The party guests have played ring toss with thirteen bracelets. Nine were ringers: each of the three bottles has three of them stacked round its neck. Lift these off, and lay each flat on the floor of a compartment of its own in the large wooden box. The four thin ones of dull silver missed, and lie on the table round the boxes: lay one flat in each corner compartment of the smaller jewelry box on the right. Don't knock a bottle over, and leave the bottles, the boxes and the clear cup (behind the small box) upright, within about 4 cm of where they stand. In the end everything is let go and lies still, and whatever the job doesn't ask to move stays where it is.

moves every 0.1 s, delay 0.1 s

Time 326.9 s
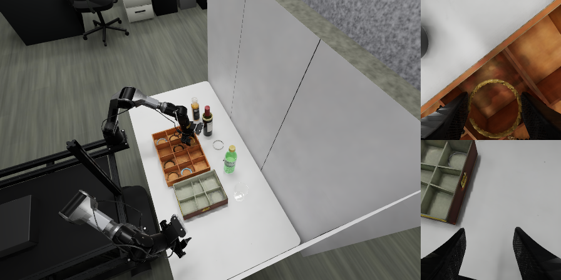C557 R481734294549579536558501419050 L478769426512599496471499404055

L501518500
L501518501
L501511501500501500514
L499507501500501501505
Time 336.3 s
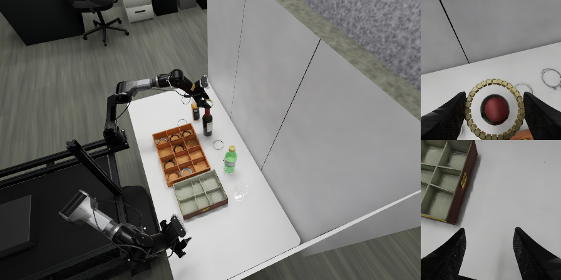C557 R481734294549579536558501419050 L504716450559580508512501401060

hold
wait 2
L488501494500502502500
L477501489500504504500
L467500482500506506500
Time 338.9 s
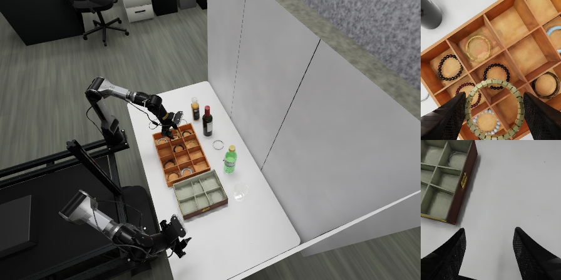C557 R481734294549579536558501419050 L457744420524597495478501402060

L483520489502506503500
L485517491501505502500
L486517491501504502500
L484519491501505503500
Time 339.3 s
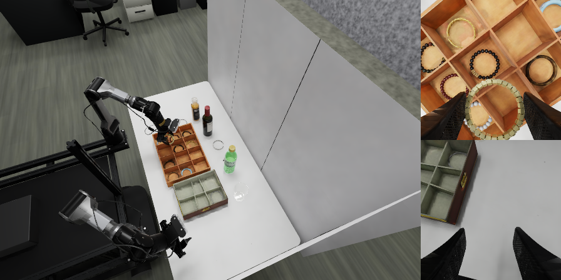C557 R481734294549579536558501419050 L451751416519598495472500404060

L485516492501504502500
L488514494501504502500
L492509496
L494508497
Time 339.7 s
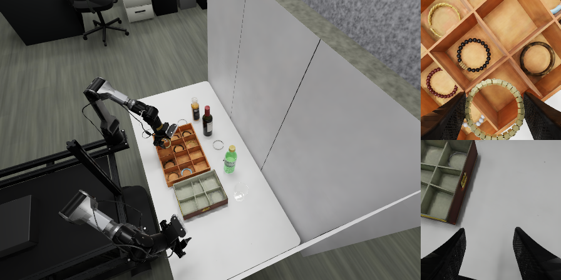C557 R481734294549579536558501419050 L446756414515599495468500405060

L494509497501502501500
L493509497
L493509497
L493510497501502501500
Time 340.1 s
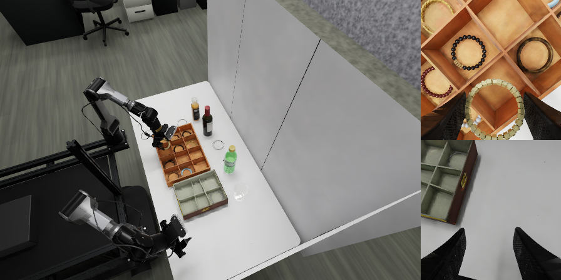C557 R481734294549579536558501419050 L445758412514599494466500406060

L493510497
L495508498
L496506500
L498505500
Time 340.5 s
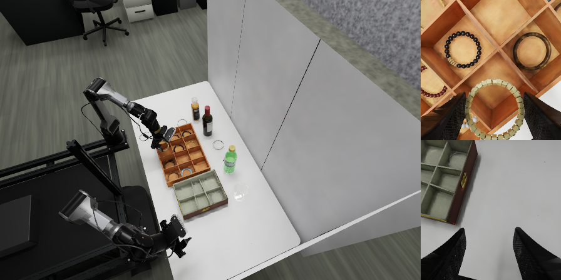C557 R481734294549579536558501419050 L443759411514599494465499406060

L498504501
L498504501
L498504501
L498504501
L498504501
L498503501
L499502500
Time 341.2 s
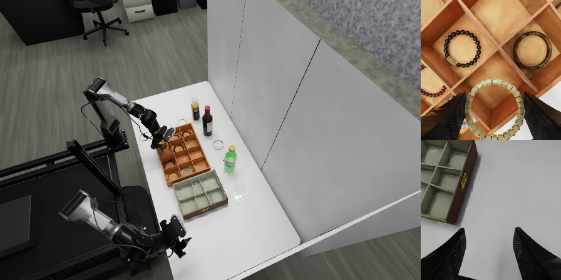C557 R481734294549579536558501419050 L443760411514599494465500406060

hold
hold
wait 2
L501511500500501501500
L502521499
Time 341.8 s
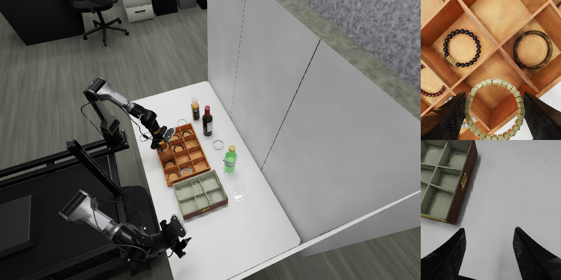C557 R481734294549579536558501419050 L443761411513599495465500406060

L501525499
L501524500
L501521500
L501519500
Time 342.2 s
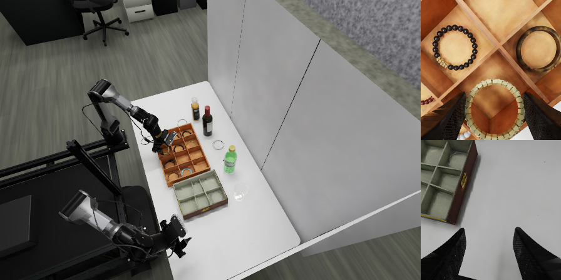C557 R481734294549579536558501419050 L443768411512599495464500407060

L501518501
L501517501
L501511502500500500514
L499506502500500500505
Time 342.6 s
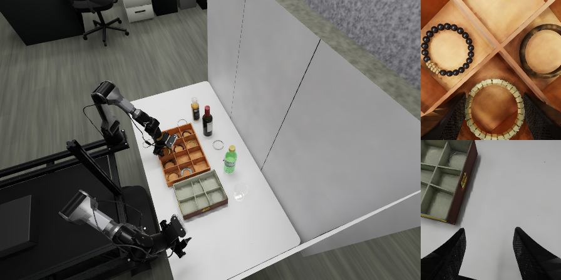C557 R481734294549579536558501419050 L443774411513599494464499407061

L497504502
L497505502
L497505502
L498493502
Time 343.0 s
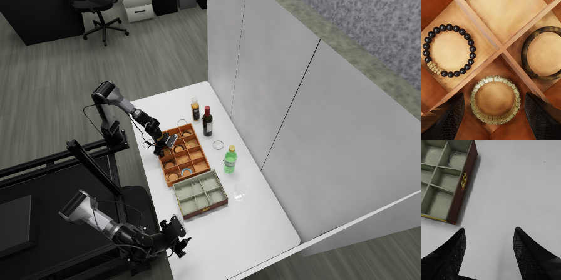C557 R481734294549579536558501419050 L444774411514599494465499406064

L500480501
L502462507501502501495
L505445513500503499495
L507457526499506498492
L508475536497507497492
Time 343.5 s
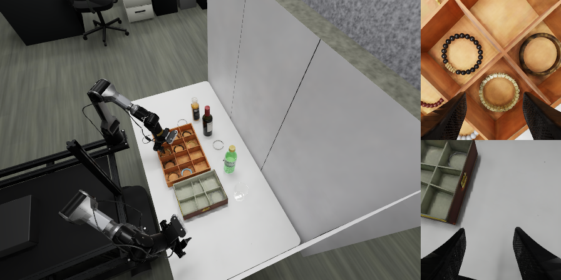C557 R481734294549579536558501419050 L445763413514599495462501407058

L509489541497509497492
L507493529497507497492
L508494529497508496492
L510493532497508495492
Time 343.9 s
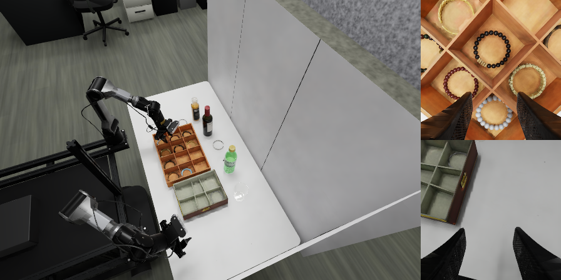C557 R481734294549579536558501419050 L448760425515598491455499411046

L513493539496509494492
L511494529497507495492
L511496529497508496492
L511497532497508497492
